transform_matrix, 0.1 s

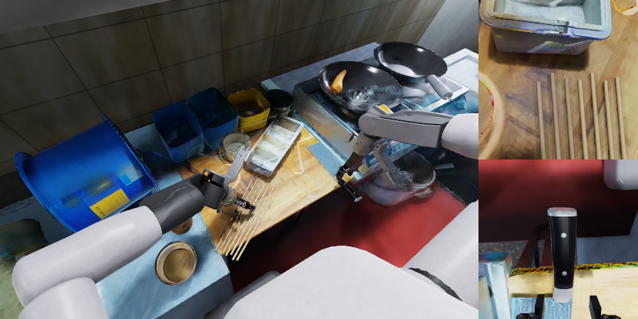R 297 -498 52, -3 3 -100, 8 100 3, 45. L 401 -117 16, 7 -39 -92, -85 -51 16, 70. Camera 113 58 746, 51 -29 -81, -49 -87 0
right matrix: -0.996 0.084 -0.030 0.297 0.083 0.996 0.034 -0.498 0.032 0.031 -0.999 0.052; gripper: 0.045
left matrix: 0.528 -0.847 0.067 0.401 -0.766 -0.508 -0.394 -0.117 0.368 0.157 -0.916 0.016; gripper: 0.070

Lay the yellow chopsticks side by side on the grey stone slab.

right matrix: -0.996 0.083 -0.030 0.297 0.082 0.996 0.035 -0.498 0.033 0.033 -0.999 0.052; gripper: 0.046
left matrix: 0.529 -0.846 0.065 0.401 -0.766 -0.509 -0.392 -0.117 0.365 0.158 -0.918 0.016
